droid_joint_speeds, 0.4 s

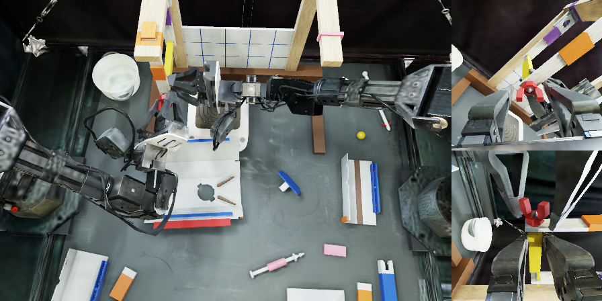R joints -26 30 4 -40 -42 -59, 195 161 211, 0 100 -2, -3 2 100, 17. L joints -12 11 37 80 99 171, 158 162 209, 100 3 3, 0 -64 76, 45. Camera -183 23 836, 36 2 -93, 5 -100 0

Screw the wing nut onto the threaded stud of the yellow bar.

[0.00, 0.00, 0.01, 0.01, -0.01, -0.01, 0.92, 0.00, 0.00, 0.01, 0.01, -0.01, 0.00, 0.22]
